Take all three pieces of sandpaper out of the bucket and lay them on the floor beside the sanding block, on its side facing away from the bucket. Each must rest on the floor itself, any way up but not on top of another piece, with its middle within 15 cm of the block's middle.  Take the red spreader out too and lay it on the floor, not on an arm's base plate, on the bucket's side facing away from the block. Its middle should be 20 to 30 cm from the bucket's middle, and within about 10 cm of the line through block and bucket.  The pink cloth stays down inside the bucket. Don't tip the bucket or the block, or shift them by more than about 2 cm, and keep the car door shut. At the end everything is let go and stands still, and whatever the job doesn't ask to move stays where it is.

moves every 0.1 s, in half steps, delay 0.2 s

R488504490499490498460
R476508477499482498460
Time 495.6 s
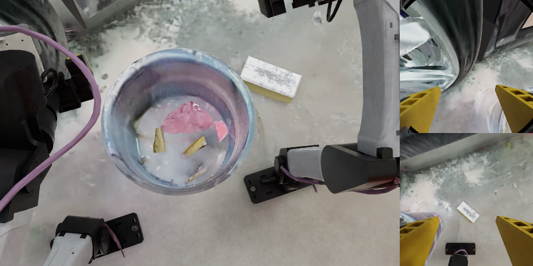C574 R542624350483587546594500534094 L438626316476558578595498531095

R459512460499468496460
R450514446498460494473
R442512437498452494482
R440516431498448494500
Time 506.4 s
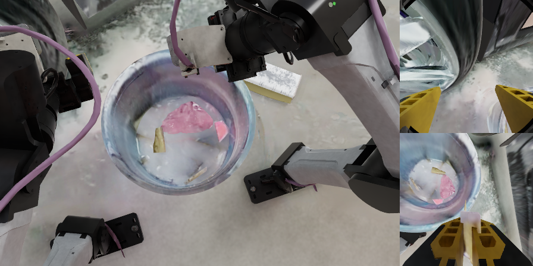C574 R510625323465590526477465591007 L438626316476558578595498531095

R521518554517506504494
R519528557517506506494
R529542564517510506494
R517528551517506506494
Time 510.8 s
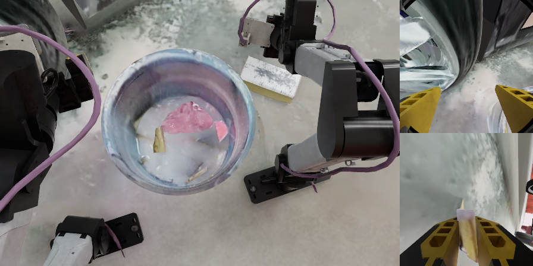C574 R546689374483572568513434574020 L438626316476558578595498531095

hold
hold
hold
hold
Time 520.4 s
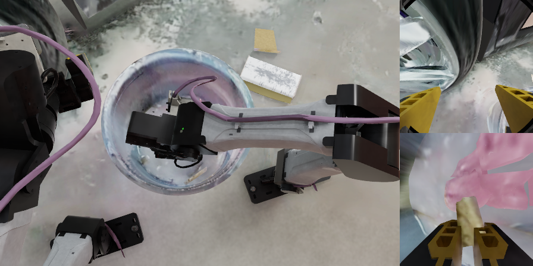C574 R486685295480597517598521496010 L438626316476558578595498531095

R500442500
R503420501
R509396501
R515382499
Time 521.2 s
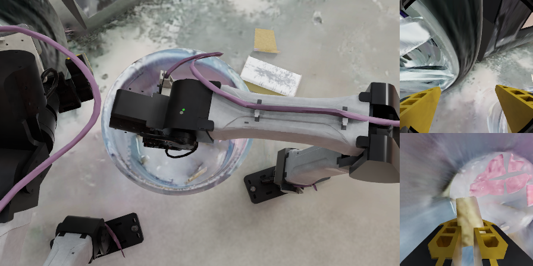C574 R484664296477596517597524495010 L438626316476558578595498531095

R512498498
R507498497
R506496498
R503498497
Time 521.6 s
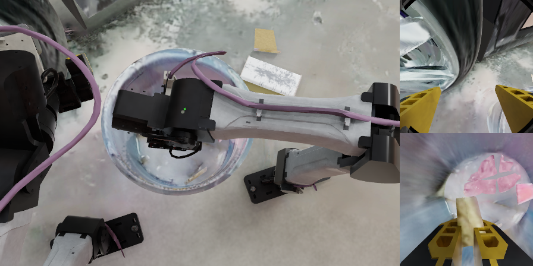C574 R486664295480597517598521495010 L438626316476558578595498531095

R503502497
R501504497
R501504497
hold
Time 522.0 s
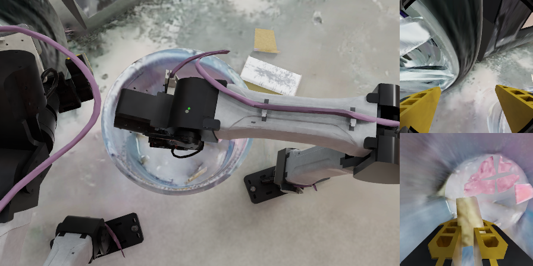C574 R487664295480596517598521496010 L438626316476558578595498531095

hold
R511474507502506506491
R525444514504512511491
R542406525507518519491
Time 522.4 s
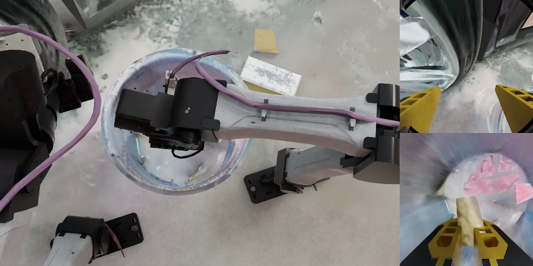C574 R487664295480596517598521496010 L438626316476558578595498531095

R551376532511522524491
R557364538512528525491
R566368539513530523491
R577380546514532520491
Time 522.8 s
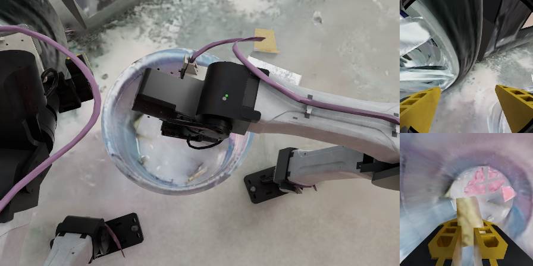C574 R494647299469593522593534488010 L438626316476558578595498531095

R587388548513534518491
R586416551513534517491
R581440549511530513491
R573462545511524511491
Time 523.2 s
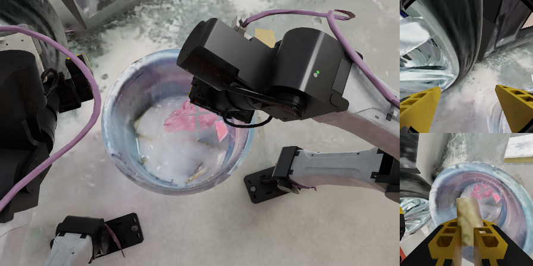C574 R506628307462586534584548474010 L438626316476558578595498531095

R544472530507514508491
R539482530510512509491
R543492535511512511491
R559500548513520512491
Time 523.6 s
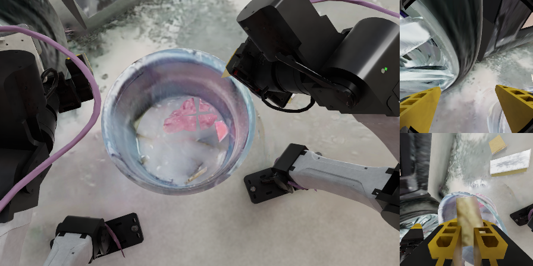C574 R518625314464583543577552463010 L438626316476558578595498531095

R535500536512510508491
R524506536512506510491
R524518540514506510491
R541532553515518511491
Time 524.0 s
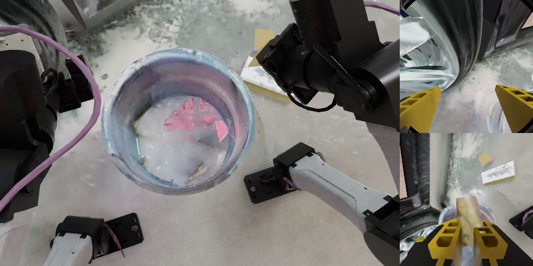C574 R529626318468580551569556455010 L438626316476558578595498531095

R525514542517508511491
R522512545519506510491
R525518548521506509491
R541534551519512510491
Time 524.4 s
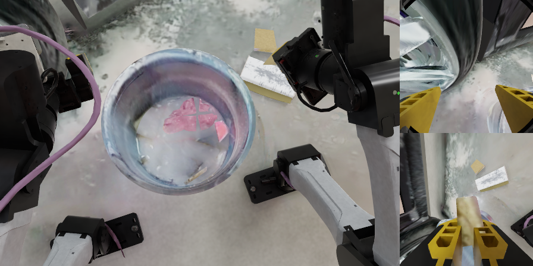C574 R537634323473579556561558447010 L438626316476558578595498531095

R527518543518506508491
R526514546522504507491
R529518549524504506491
R546532549522512507491
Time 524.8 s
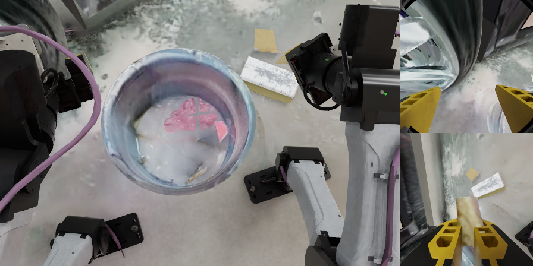C574 R544642327477577560553561442010 L438626316476558578595498531095

R533520543519506506491
R534516545521504505491
R539520545523506504491
R552534547523510504491
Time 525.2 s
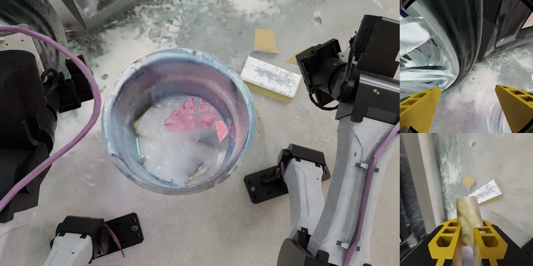C574 R552650331480575564545564438010 L438626316476558578595498531095

R539520541520506501491
R540518543522504500491
R543522546522506500491
R555542543520510503491
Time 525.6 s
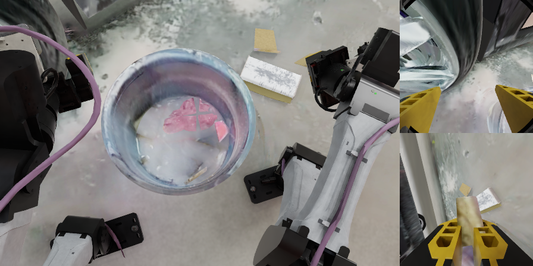C574 R559658334484572568537568437010 L438626316476558578595498531095

R543528539518506502491
R539528541520504501491
R536532544522504500491
R542550542520508501491
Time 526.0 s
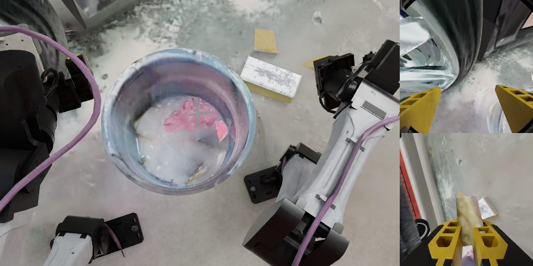C574 R566667336487570570529570435010 L438626316476558578595498531095

R534534538517506500491
R528524541519506499491
R522516541521506499491
R519522538517506500491
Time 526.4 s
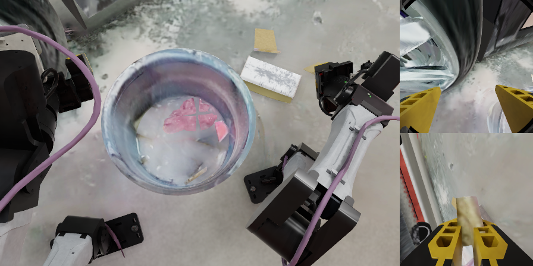C574 R570679338488570571524571434010 L438626316476558578595498531095

R517518534515506501491
R517508532515504499491
R511502530515504499491
R509500529514502497491
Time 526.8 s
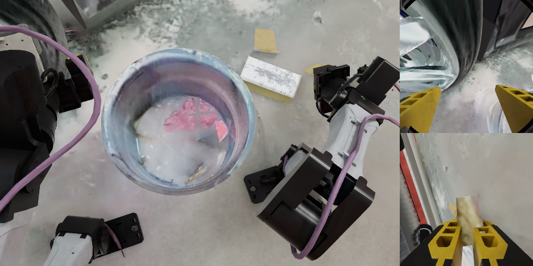C574 R571686340489568572521573435010 L438626316476558578595498531095

R507502525513502499491
R505504524510502498491
R502504523508500499491
R502504523508500499491
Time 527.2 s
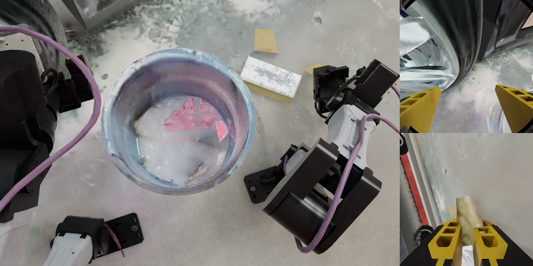C574 R572688342490566574519574436010 L438626316476558578595498531095

R503500520508502499491
R503496518508502499491
R503490518507500497491
R502490516506500498514
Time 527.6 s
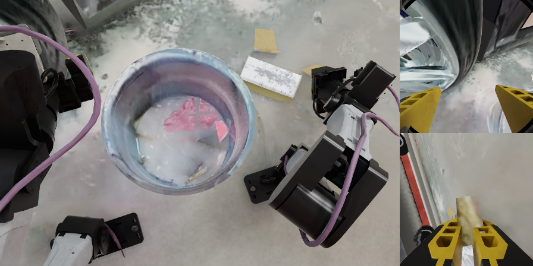C574 R572690342490566575519575436010 L438626316476558578595498531095

R503492514506500498514
R503492514506500500512
R502492512
R501494508
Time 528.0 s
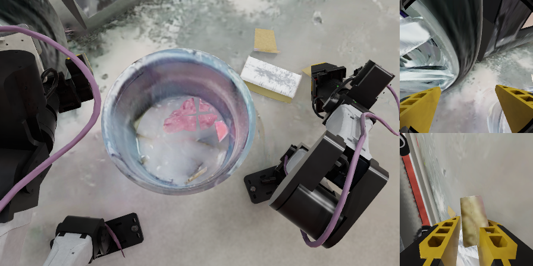C574 R572689343491565576519576437022 L438626316476558578595498531095

R500494506
R499496503
hold
hold
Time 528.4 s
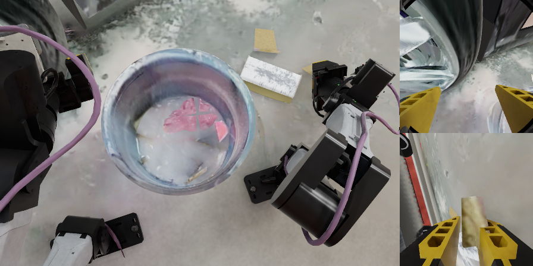C574 R572689344491564576519576438022 L438626316476558578595498531095

hold
R501486487
R504472471
R506440453
R507414444
R496436456496494500500
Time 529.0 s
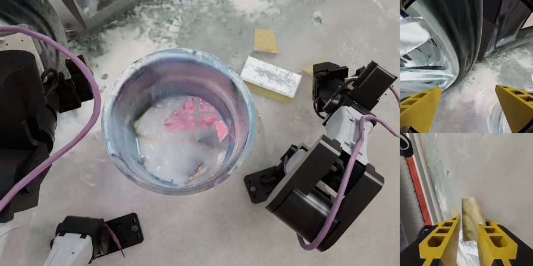C574 R573685341492563578518578439023 L438626316476558578595498531095

R483476468491492505500
R476514475488492509500
R482516481490494508500
R489508489494496502500
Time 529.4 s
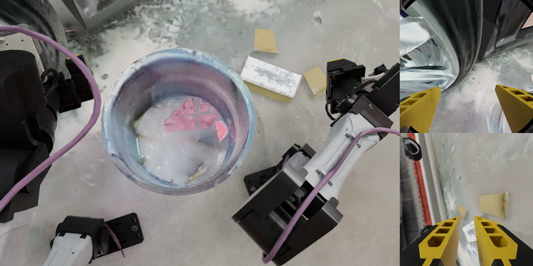C574 R574675338493561579520578441023 L438626316476558578595498531095

R495504491
R498502494
hold
hold
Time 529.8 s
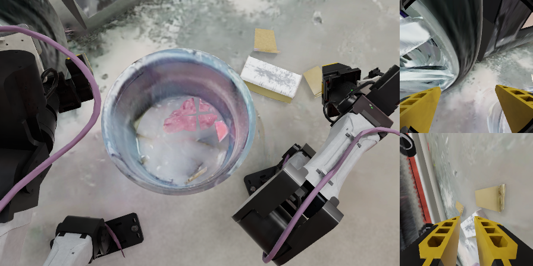C574 R573677336490563577520577439023 L438626316476558578595498531095

R503496501
R503496503
R503496503
R503496503
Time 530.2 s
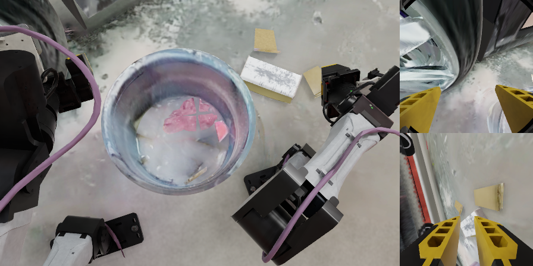C574 R573677336490563577520577439023 L438626316476558578595498531095

R503496503
R503496503
R503496503
R503496501
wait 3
R483486500500488494527
R466470500499476487527
R445456495497464480514
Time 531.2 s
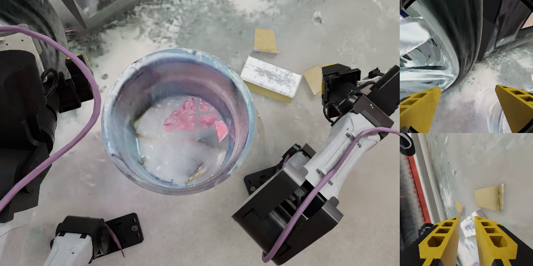C574 R573676336490563577521577439035 L438626316476558578595498531095

R430454490495456474500
R426458481492454473500
R428466474487456473500
R432468468486456473500
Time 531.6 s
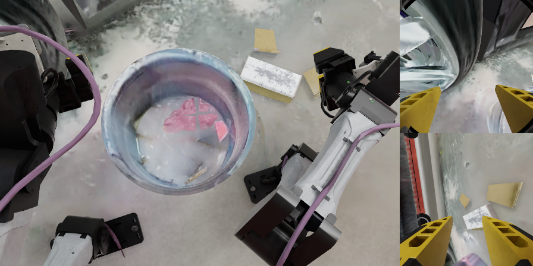C574 R564666337482562576543575449049 L438626316476558578595498531095

R434468467487456471500
R437470464487456471500
R439470463489456470500
R445470461489456470500
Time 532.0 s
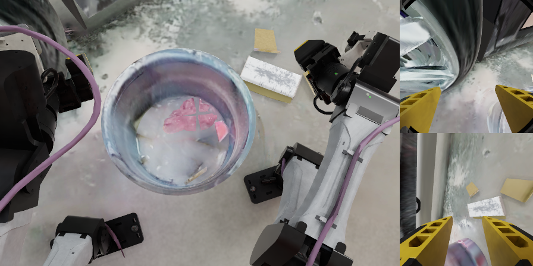C574 R553656335473566570564567462049 L438626316476558578595498531095

R446468460488458468500
R451472461488458468500
R453476460487458466500
R459480460487460466500
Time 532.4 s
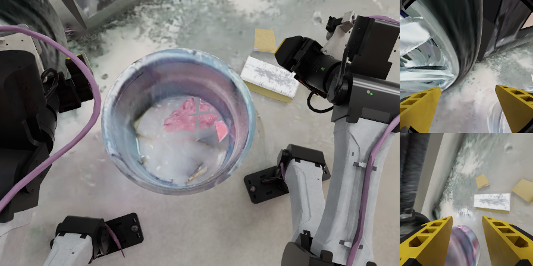C574 R542647331465570563581556482049 L438626316476558578595498531095

R459478460489458466500
R464480460489460466500
R464482462491460465500
R466488462491460465500
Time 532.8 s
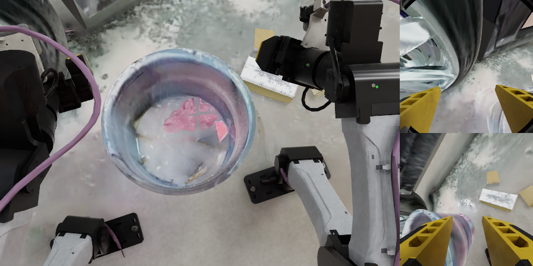C574 R533639327461575553589545503049 L438626316476558578595498531095

R468490461492460462500
R470494460494460462500
R470496460494460462500
R472502461496462461500
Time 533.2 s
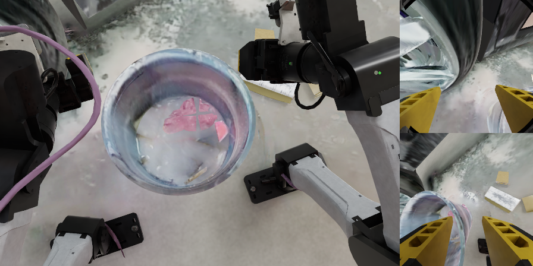C574 R524634321459581542591532527049 L438626316476558578595498531095

R473504463496462461500
R473510463498460462500
R474514465500460461500
R474520465502460461500
